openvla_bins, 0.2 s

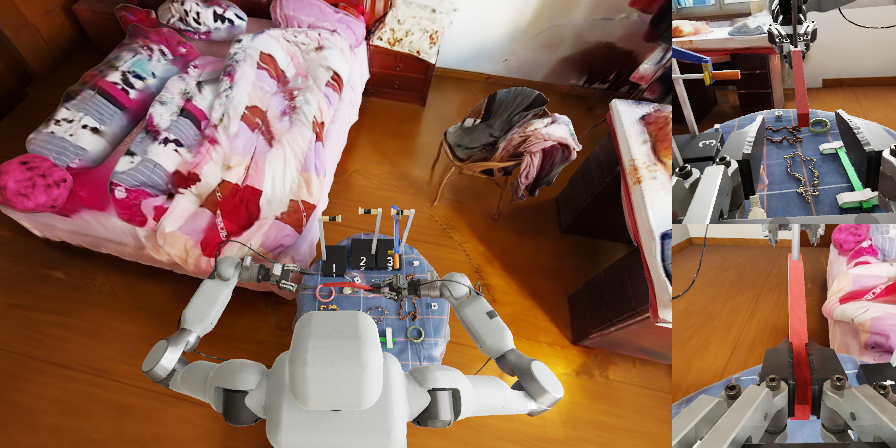R 110 231 1248, -95 7 31, 11 -84 53, 10. L -86 202 1252, 99 15 6, -10 84 -53, 46. Camera 1442, -1 -53 -84

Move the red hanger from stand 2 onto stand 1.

128 128 128 128 128 128 0 148 132 128 128 128 128 116
